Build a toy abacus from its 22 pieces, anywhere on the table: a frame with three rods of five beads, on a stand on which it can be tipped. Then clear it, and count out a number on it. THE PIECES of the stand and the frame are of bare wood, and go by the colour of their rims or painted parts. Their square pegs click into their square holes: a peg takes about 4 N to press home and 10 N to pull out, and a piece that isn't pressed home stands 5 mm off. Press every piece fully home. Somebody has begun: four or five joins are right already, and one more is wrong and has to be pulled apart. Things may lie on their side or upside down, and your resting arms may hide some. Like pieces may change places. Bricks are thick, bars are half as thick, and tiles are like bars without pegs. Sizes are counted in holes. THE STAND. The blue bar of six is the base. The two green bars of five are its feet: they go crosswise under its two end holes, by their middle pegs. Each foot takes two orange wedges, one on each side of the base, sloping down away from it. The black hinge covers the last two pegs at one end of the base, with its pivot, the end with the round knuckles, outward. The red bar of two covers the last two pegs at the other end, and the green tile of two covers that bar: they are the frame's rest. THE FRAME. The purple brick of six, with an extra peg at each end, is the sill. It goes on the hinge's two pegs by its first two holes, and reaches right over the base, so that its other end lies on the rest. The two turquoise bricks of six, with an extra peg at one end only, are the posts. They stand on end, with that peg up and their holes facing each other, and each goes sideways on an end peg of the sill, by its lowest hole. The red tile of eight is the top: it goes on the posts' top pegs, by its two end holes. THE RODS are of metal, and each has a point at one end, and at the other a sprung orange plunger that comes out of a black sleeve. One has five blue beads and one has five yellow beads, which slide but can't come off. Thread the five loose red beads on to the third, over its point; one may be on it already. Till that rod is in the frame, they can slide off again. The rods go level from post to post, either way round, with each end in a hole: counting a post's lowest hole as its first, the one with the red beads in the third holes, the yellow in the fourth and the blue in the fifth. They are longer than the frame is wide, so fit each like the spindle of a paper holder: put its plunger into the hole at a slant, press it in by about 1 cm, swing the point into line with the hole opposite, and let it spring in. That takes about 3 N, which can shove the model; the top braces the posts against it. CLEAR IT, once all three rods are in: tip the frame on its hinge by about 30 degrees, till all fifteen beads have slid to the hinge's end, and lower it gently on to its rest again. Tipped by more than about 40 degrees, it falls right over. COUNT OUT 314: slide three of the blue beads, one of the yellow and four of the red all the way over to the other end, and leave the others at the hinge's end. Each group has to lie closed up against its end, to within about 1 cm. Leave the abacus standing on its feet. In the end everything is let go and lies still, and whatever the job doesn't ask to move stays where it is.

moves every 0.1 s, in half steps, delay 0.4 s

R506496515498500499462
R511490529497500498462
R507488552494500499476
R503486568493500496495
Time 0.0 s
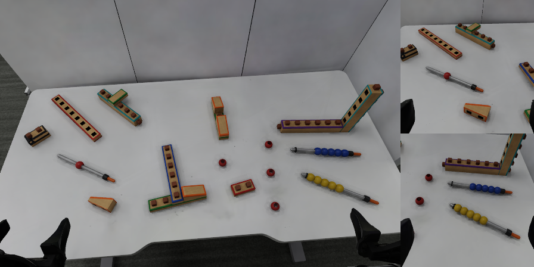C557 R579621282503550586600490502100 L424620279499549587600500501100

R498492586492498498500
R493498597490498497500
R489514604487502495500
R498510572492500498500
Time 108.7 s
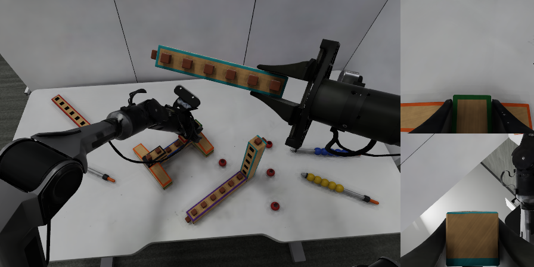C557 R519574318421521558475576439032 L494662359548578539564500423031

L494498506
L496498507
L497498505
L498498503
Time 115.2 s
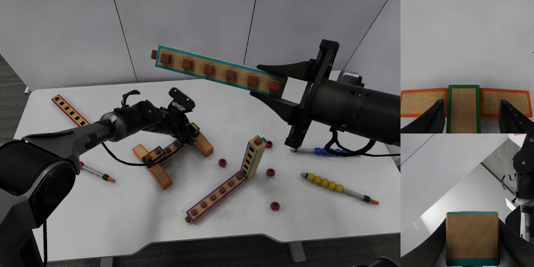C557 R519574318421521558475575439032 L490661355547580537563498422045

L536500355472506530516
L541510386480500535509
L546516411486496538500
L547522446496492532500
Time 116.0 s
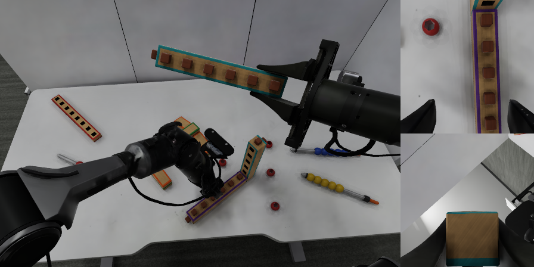C557 R519574318421521558475575439032 L502660312523597508557493418061

L513508505
L510500503
L509500500
L509500500
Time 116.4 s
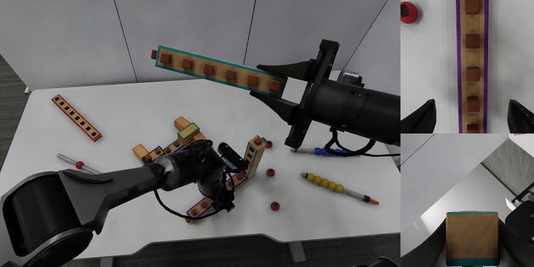C557 R519574318421521558475575439032 L505667308512599509560500420061

L509500500
L507500499
L504500500
hold
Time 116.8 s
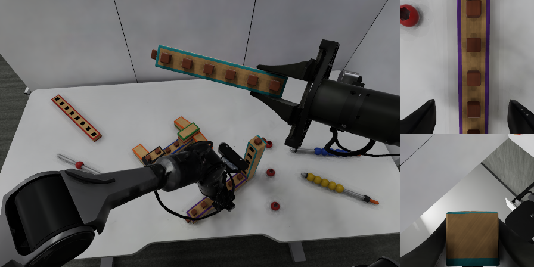C557 R519574318421521558475575439032 L506668309513599510560500420061

hold
hold
L500516500
L500534500
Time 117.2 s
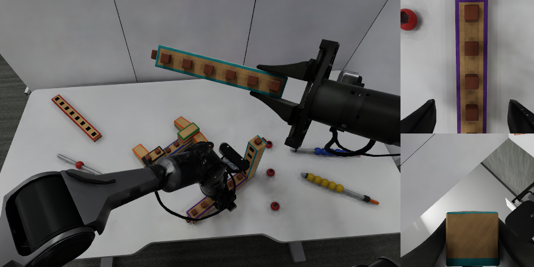C557 R519574318421521558475575439032 L507668309514598511560500420061

L502548501
L502552501
L502544501
L501538503
L501524503
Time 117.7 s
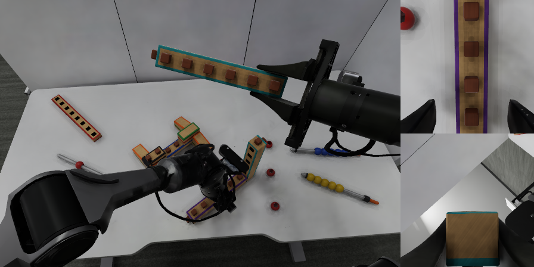C557 R519574318421521558475575439032 L507671309514598511560500420061

L501510503
L499502502500498500460
L499500502500498500460
L499498502500498500460
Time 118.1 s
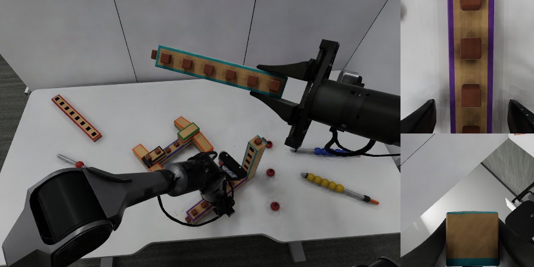C557 R519574318421521558475575439032 L507678309514598510560500420061

L500498500500500500470
L500498500500500500470
L499500502500500500470
hold
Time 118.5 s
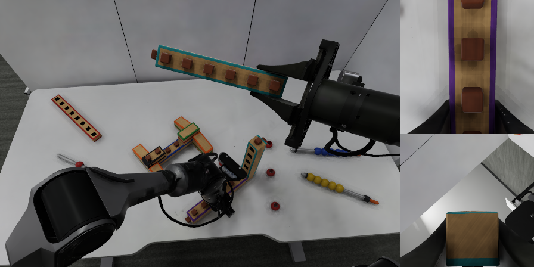C557 R519574318421521558475575439032 L507679309514598511560500420031

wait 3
L500476500
L501454498
L499430497491480492490
L504406500485462482490
L515390502476436468490
L521384503468420459490
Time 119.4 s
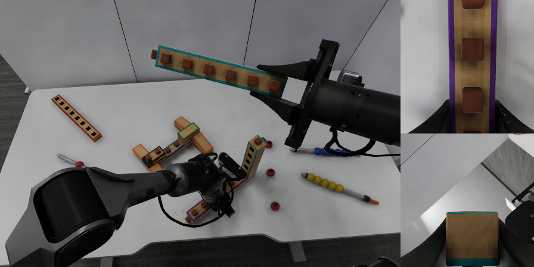C557 R519574318421521558475575439032 L507679309514599510560500420031

L526384499459410454490
L528384495454408451490
R494488483496494507490 L530380496450410451490
R486476464492490514490 L530376501448412450490
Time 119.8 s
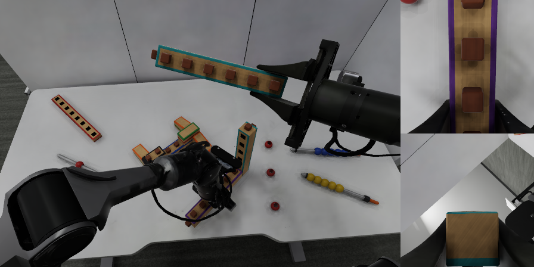C557 R519574318421521558475575439032 L505669307517598503576489436031

R477466434485480523490 L527374501445416451490
R472458411478474531490 L526370503443418450490
R472474390469468535490 L520366505440424448490
R474498382461466533490 L517364507440428448490
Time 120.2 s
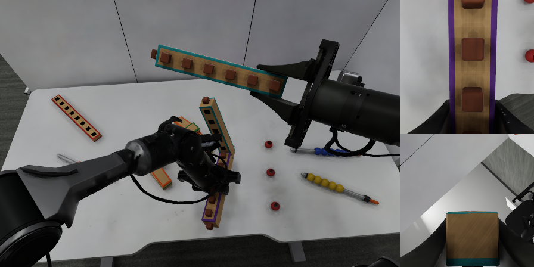C557 R519574317421520557475575438032 L508654306540592494591460487031

R481526400460468526490 L512368507443438450490
R486540419462472518490 L509372508446446453490
R493540455475482511490 L503384506453456457490
R497534485487490507490 L502394505460464461490
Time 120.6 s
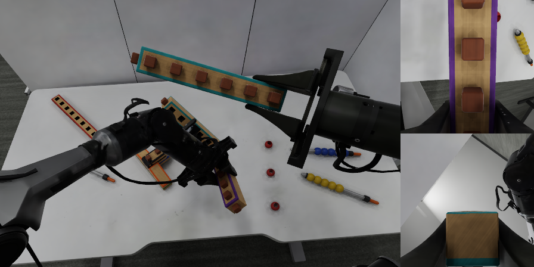C557 R515570305412513546471561426032 L512637308564577493571445544031

R500522500497494505490 L500410500470474467490
R501512503 L498422499476482473490
R500506500 L500444496486490480490
R501506498 L501460494493496487490
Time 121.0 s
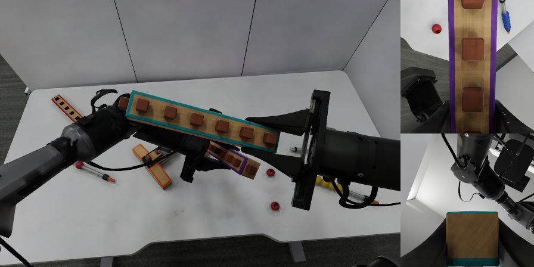C557 R513577294406512532476543413032 L513620311580559498539451578031

R499504497 L502468492500500491490
R498504495 L499472493502500492490
R498502495 L499472493502502492490
R497500494 L501472494502502492490
